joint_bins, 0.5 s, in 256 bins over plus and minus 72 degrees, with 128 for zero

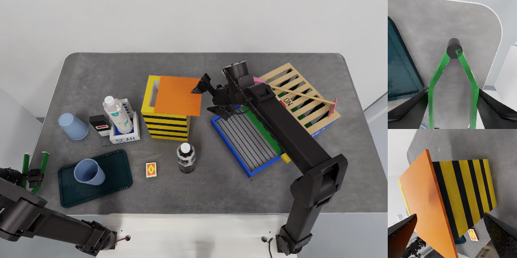R joints 27 110 103 -41 -27 61, 430 -11 222, 31 67 -67, -30 -60 -74, 89. L joints 62 101 71 -53 9 -125, 184 588 68, 15 2 -99, -13 99 0, 61. Camera 2 8 893, 43 1 -90, 2 -100 0

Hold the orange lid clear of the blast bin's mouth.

128 128 128 128 128 128 253 128 127 129 127 128 132 166
